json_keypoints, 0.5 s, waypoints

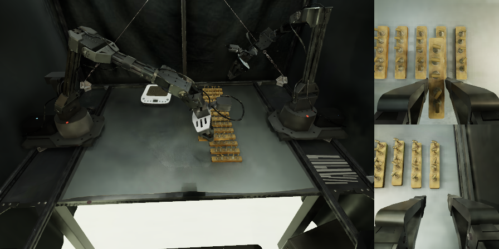R 363 -251 89, 2 64 -77, 100 -3 0, 27. L -121 -82 74, -1 -45 -89, -100 2 0, 22. Camera -696 24 588, 79 -3 -62, -4 -100 -1
{"right": {"points": [360.9, -327.5, 181.3, 339.5, -250.1, 89.0, 386.9, -251.7, 88.9]}, "left": {"points": [-119.8, -27.5, 181.0, -141.8, -81.7, 74.2, -99.7, -82.5, 74.2]}}

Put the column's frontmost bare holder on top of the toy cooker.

{"right": {"points": [360.8, -327.5, 181.3, 339.7, -250.1, 89.0, 386.5, -251.7, 88.9]}, "left": {"points": [66.3, 66.8, 184.1, 55.4, 14.9, 76.0, 75.4, 14.5, 76.1]}}
